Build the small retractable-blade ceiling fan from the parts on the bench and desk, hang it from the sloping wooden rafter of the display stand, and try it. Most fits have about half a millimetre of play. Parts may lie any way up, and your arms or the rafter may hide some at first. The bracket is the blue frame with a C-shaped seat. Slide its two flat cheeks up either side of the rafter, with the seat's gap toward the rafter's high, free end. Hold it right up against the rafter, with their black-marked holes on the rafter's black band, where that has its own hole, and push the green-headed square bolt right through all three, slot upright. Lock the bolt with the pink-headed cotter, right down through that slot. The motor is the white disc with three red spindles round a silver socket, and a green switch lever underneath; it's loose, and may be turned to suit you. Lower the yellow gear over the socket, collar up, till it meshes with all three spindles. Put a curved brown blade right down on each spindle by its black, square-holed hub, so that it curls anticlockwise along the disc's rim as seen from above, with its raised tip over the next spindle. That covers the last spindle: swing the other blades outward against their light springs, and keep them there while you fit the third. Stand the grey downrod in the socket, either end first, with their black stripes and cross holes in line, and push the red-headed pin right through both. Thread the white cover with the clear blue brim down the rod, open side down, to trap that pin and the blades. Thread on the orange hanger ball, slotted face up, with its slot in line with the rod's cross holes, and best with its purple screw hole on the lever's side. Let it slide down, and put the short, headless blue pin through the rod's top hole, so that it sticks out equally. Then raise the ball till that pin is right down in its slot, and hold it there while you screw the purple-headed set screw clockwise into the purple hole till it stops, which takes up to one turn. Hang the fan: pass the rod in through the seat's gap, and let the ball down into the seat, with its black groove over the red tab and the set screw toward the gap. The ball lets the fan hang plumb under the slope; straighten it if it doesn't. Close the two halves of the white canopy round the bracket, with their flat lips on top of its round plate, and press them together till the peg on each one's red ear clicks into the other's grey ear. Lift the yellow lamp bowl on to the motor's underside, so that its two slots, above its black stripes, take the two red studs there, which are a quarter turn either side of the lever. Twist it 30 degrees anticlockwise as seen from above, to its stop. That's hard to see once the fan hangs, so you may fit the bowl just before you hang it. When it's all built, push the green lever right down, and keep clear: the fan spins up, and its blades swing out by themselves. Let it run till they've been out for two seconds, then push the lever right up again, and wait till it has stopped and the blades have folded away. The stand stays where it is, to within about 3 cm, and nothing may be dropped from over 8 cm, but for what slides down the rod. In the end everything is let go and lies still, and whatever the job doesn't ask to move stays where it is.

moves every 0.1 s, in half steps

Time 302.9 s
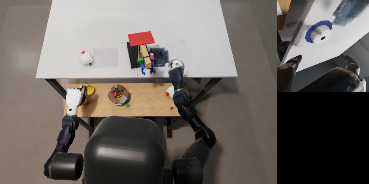C568 R557747387538556574443451566083e585740285 L426737355539538584492411545000e395753248

R484528529496500462500e465506528 L480514493486494465500e535518480
R486526531496500464500e461508526 L481512489488496465500
R482534529496500468500 L483514487486496463500
R482536529496500466500 L479512487486496465500
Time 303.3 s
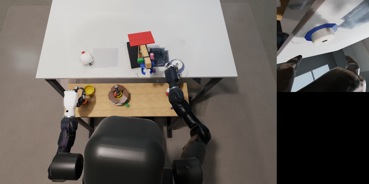C568 R556753392552546572433469567083e579741290 L422740354547536581469421553000e399755245

R486538531496500464500 L481512487488496463500
R490536533496500462500 L481510485490498462500e533512478
R496534532498500462500 L481508483492498462500e533512478
R500532534498500466500 L481504483494498462500
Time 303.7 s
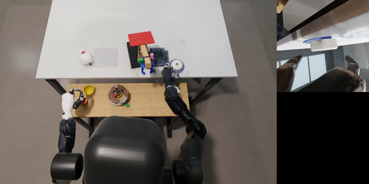C568 R556762397563532571428491568083e574740295 L418741351554528579449436557000e403757241

R497518524499500480500 L489504491495500478500
R503506524499500490500 L490502493497500484500
R509500526502498494500e481500513 L490498493499500482500
R515502525502500494500e481500511 L490500493499498484500
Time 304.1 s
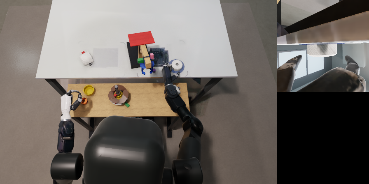C568 R558765401565527571427498568083e570739298 L416741350557522579441444559000e404757240

R511506519 L494502494499500486500
R505504516500500496500 L494502496499500488500
R503496512 L496500496500500492500
R498492508 L492498496499500488500
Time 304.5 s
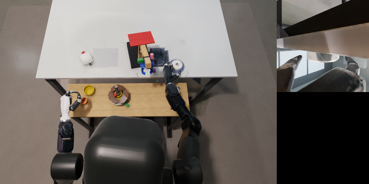C568 R560767403567526570428500569083e569738299 L415741349559518578437449559000e405757239

R496492506 L488498495501500482500e516506497
R498492504 L486498495501500480500e518506497
R498492504 L486500495499500480500
R498496502e492506496 L492500496499500488500
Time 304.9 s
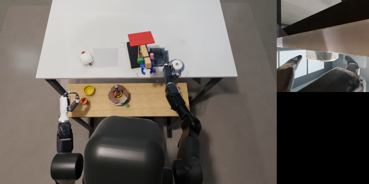C568 R560765404566525570427499569083e568738300 L413740348562511578432457560000e407758238

R500496502e492508496 L496502498
R498506498
R498510496
R500504498
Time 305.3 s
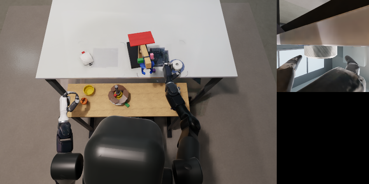C568 R559765404566525571427499569083e567739300 L412740348562510578432458560000e407758238

hold
hold
hold
L488492501503500484500
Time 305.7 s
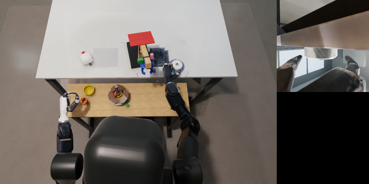C568 R559765404566526570427499569083e567739299 L412740348562508578431460560000e408758238

L476486501504502470500
L466488504506500466500
L464488508506500468500
L476492509505500478500
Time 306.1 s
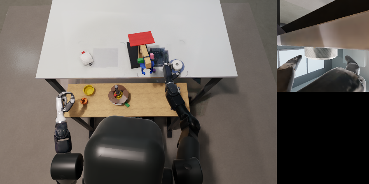C568 R559765404566525570427499569083e567739299 L406738348563491577423475559000e408758239

L482490509505500488500
L484488509505502490500
L484488509503502490500
L486490509504500492500
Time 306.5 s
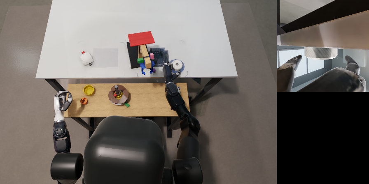C568 R559765404566525570427499569083e567739299 L403737349562484577422480559000e408759240

L486490509504500494500
Re492508494 L486490509504500494500
Re492508494 L486490509506500494500
R498506498 L490490507504502494500
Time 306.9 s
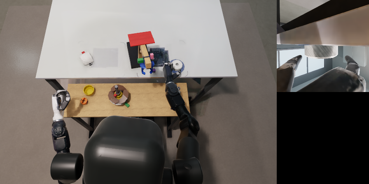C568 R559765404566525570427499569083e566740299 L400736349561479576421483559000e408759242

R498504498 L496494504
L500496504
L500496504
L500498504
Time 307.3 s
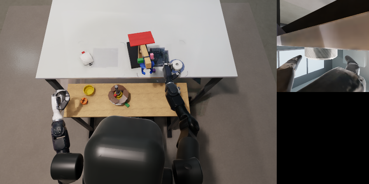C568 R559765404566526570427499569083e566740299 L400736350561478576421483559000e408759242

hold
hold
hold
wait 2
R506502508
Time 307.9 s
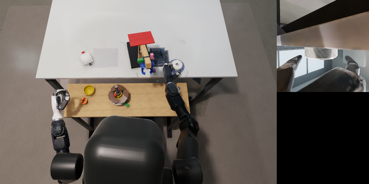C568 R559766404566526571427499568083e566740299 L400735350561478576421483559000e407759243

R513504513
R513502511
R507492514
R505492514
